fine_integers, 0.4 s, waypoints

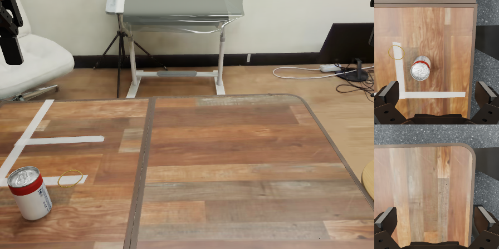R 333 -244 313, 1 2 -100, -100 1 -1, 85. L 330 253 301, -2 2 -100, -100 1 2, 85. Camera -35 18 465, 83 0 -56, -1 -100 -2
33274,-24420,31255,-21953,22160,187,8493,33043,25286,30088,-22081,22309,428,8489

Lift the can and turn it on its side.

33274,-24420,31255,-21953,22160,187,8493,34686,27298,24936,-22202,22229,209,8489
